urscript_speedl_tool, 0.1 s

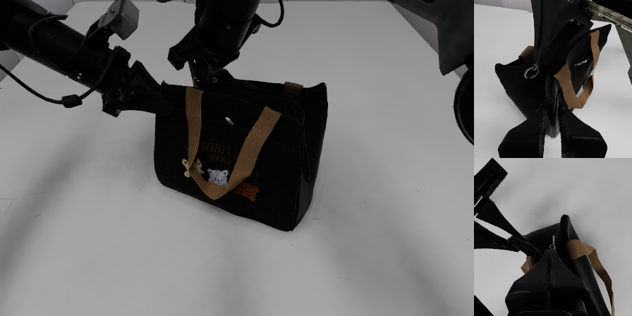R -48 244 418, -32 89 31, 70 0 72, 0. L -108 278 393, 75 65 12, 17 -2 -98, 13. Camera 443, 0 71 71, 100 0 0

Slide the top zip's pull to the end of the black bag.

speedl(in_tool([0.008, 0.002, -0.008, 0.00, 0.04, -0.02]), a=5) # right
rq_move(255) # right
speedl(in_tool([-0.008, -0.014, -0.002, -0.05, 0.02, 0.03]), a=5) # left
rq_move(255) # left
